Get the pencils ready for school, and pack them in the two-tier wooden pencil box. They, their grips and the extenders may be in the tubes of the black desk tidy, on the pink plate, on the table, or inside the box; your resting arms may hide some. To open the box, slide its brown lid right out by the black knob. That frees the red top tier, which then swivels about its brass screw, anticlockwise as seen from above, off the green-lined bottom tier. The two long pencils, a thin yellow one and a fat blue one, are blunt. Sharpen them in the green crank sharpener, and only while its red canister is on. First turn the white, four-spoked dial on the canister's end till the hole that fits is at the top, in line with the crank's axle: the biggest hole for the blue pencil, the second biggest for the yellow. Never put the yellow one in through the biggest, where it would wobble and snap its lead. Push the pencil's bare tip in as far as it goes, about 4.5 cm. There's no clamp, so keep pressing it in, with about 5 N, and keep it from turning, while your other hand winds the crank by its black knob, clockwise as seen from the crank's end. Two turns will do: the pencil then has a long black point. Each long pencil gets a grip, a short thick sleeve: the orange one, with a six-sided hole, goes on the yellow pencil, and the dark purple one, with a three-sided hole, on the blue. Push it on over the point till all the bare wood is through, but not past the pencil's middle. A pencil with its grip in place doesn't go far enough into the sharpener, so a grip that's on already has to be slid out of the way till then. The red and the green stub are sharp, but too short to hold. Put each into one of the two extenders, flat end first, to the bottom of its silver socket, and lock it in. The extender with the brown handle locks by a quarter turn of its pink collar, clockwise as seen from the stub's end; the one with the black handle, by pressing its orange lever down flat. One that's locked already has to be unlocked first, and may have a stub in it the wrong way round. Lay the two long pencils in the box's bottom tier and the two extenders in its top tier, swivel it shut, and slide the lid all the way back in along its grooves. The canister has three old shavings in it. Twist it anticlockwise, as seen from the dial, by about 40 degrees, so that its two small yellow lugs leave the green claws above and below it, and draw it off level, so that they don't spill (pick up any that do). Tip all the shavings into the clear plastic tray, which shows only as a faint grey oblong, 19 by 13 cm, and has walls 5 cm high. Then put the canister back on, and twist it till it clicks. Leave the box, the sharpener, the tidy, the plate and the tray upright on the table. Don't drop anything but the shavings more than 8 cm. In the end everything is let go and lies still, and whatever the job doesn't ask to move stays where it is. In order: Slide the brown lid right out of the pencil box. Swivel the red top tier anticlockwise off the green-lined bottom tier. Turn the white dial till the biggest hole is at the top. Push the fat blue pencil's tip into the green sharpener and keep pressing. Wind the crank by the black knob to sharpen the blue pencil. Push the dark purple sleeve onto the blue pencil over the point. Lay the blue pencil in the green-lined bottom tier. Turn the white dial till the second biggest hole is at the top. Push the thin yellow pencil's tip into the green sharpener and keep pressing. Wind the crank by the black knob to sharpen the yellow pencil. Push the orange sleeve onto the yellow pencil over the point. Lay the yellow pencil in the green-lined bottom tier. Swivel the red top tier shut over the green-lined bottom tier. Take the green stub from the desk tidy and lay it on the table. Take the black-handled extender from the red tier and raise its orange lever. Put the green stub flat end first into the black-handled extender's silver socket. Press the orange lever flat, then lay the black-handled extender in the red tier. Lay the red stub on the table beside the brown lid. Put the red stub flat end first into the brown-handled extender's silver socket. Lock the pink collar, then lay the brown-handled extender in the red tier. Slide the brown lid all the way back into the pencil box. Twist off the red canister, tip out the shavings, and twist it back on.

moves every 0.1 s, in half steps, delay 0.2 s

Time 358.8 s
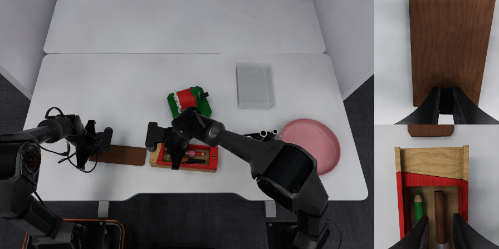C565 R489698318479598502508500600032 L419716323501600501491501400012

R544478490501500522521 L506404490502488500490
R534486492501500518509 L504414494504488500490
R538498490501500518519 L505420488504480500490
R542506490501500520519 L507426482504476500490
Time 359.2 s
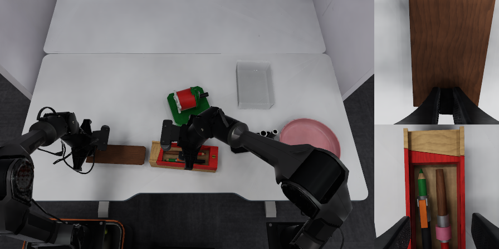C565 R497693317469595503509500600059 L419705319501600500498500400012

R534508492501500516509 L505440486504480500490
R530514495503502516512 L505466486504482500490
R528518493503502514511 L503486488504484500490
R528522493501500512505 L503496488504484500490
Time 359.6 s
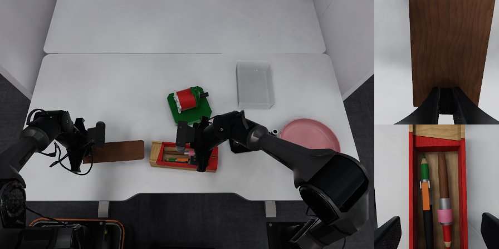C565 R503693316460592503509500600084 L420697316500600501510501401012

R524520495500500510500 L504496494506486500490
R518516495500500510500 L504494500508490500490
R516514495500502508500 L504494504508492500490
R514514495500502508500 L502496506508494500490
